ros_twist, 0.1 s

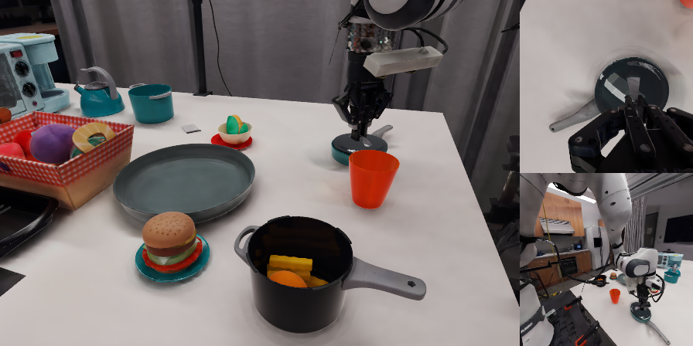R 474 -180 51, -1 0 -100, 69 73 -1, 12. Camera 387 499 339, 37 -78 -50, -91 -41 -2

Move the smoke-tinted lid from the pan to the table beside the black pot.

twist: {linear: {x: -0.045, y: 0.175, z: 0.148}, angular: {x: 0.01, y: -0.01, z: 0.48}}
gripper: {position: 0.000}
